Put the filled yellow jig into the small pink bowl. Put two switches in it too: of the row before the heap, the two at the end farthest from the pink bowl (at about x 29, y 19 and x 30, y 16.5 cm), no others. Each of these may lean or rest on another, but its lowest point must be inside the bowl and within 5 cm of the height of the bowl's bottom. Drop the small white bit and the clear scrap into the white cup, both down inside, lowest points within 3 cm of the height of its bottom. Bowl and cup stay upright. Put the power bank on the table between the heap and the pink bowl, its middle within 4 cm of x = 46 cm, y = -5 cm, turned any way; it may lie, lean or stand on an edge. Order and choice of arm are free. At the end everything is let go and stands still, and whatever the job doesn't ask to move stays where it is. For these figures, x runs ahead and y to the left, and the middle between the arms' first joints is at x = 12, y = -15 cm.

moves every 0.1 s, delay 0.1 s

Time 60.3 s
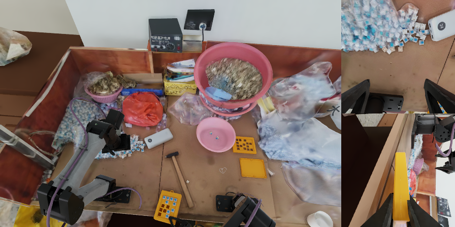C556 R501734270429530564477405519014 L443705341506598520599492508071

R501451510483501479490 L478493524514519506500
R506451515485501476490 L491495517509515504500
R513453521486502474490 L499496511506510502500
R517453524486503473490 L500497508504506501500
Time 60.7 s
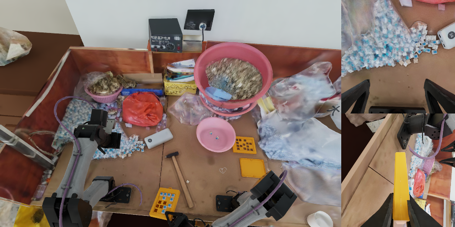C556 R498714273436551558468414540014 L435704345503595530600498494071

R527458533487506474490 L500498506503503500500
R534462539488508476490 L500497506503502500500
R545474547491511480490 L500497506503502500500
R550482551493513485490 L500497506503502500500
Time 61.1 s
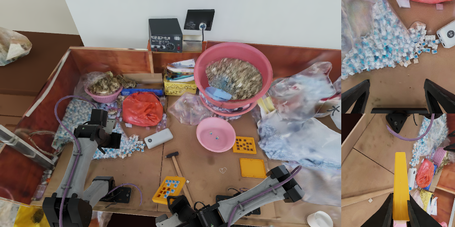C556 R501698286453568556460427556014 L435704346504595531600499491071

R553492553495515489490 L500497506503502500500
R552496554497516493490 L500497506503501500500
R551502554499516495490 L500497506503501500500
R549505554500516496490 L500498505
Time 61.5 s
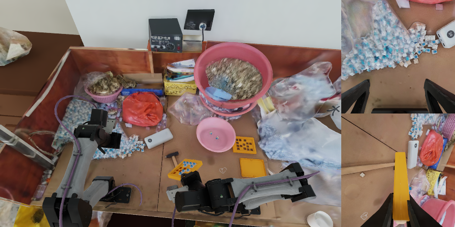C556 R517694306471574561469432567014 L435704346504595531600499491071

R545503554500516497490 L499498504
R540500554500515499490 L499498504
R537499555501514500490 L500498503
R534499555501513501490 L500498503
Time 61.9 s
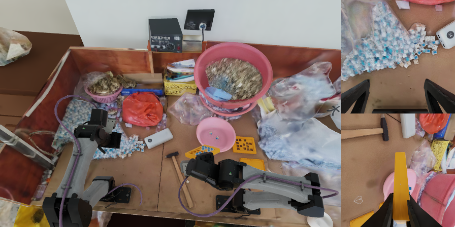C556 R535695326491574567485433572014 L435703346504595532600499490071

R531501555502512502490 L500498503
R527502555503510503490 L500498503
R521510552505507503490 L499498503
R516516550507504502490 L499498503
